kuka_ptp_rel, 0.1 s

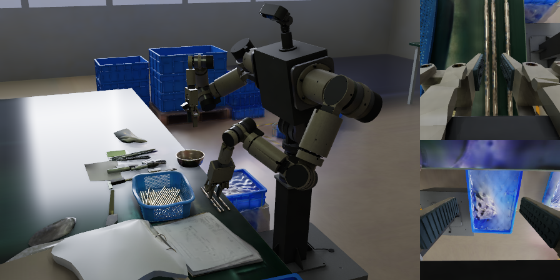R joints 155 -62 54 118 73 -131 -113, 282 -438 115, -1 4 -100, 2 -100 -4, 76. L joints -129 -83 142 -102 -42 88 28, 394 164 36, 0 -47 -88, -100 0 0, 23. Camera 967 1675 845, -32 -88 -34, -94 35 0

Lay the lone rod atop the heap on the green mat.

L: PTP_REL {A1 -3.23, A2 -1.94, A3 0.00, A4 1.56, A5 0.68, A6 2.14, A7 -0.96}
L: GRIP(23.3)
